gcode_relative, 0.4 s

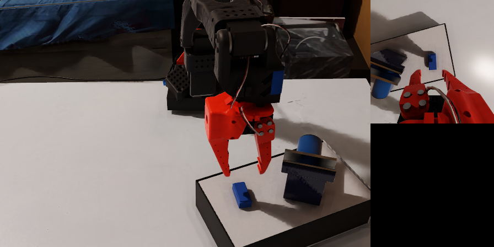R 241 62 100, 9 0 -100, 19 -98 2, 32. Camera 583 28 447, -77 -7 -64, -7 100 -2

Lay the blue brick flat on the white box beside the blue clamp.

G91 G1 X-30.0 Y-26.6 Z22.4 A1.2 B-5.6 C-6.2 S44.6
